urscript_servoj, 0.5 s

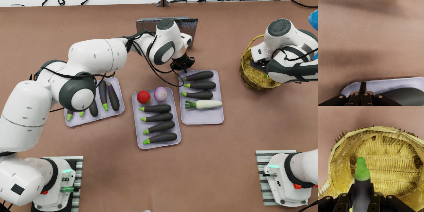R joints 8 4 3 -142 -41 140 -97, 469 -509 125, 8 -39 -92, 63 73 -26, 29. L joints -31 62 -23 -68 4 137 -49, 512 -106 28, -6 -33 -94, 9 -94 33, 0. Camera -28 45 1025, 32 0 -95, -2 -100 0
servoj([0.1371, 0.0636, 0.0475, -2.4783, -0.7145, 2.4442, -1.6923]) # right
rq_move(171) # right
servoj([-0.5425, 1.0868, -0.4077, -1.1802, 0.0627, 2.3915, -0.8604]) # left
rq_move(255) # left

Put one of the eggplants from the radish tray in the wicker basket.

servoj([0.1763, -0.0228, 0.0908, -2.5092, -0.6152, 2.3544, -1.7306]) # right
rq_move(255) # right
servoj([-0.5399, 1.0926, -0.4076, -1.1870, 0.0629, 2.3955, -0.8551]) # left
